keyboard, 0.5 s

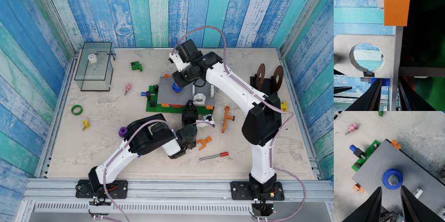R 40 763 587, -31 85 42, 81 1 58, 27. L 91 864 524, 9 -2 100, 4 100 2, 23. Camera 949, -1 87 49, 100 2 0

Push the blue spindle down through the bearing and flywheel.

R> x1 L> s1 x1
